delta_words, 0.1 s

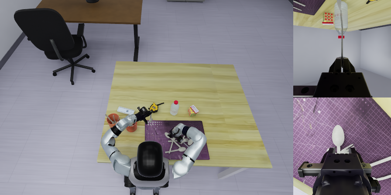R 196 1133 459, -8 98 19, 77 -7 63, 29. L 42 968 554, 79 31 52, -55 1 84, 2. Camera 1184, 1 82 57, 100 -1 0

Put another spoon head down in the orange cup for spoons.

R right 19 down 6 near 23 tipnear 7 tipright 4 open 1 L tipaway 0 close 2
